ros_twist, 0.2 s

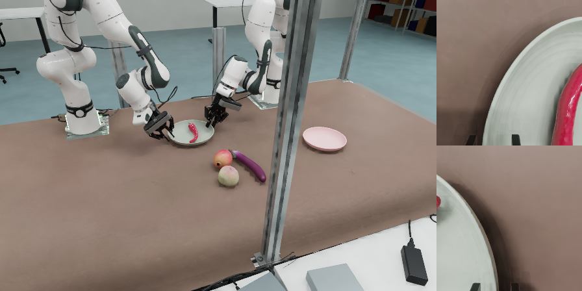R 253 -149 32, -7 48 -88, 13 -87 -48, 27. L 219 62 35, 7 -46 -89, 14 -88 46, 30. Camera 1473 -339 775, -79 28 -55, 33 94 0

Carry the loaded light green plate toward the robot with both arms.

right_twist: {linear: {x: 0.002, y: -0.031, z: 0.051}, angular: {x: 0.00, y: 0.00, z: 0.00}}
right_gripper: {position: 0.036}
left_twist: {linear: {x: -0.007, y: 0.031, z: 0.053}, angular: {x: 0.01, y: -0.03, z: -0.01}}
left_gripper: {position: 0.036}
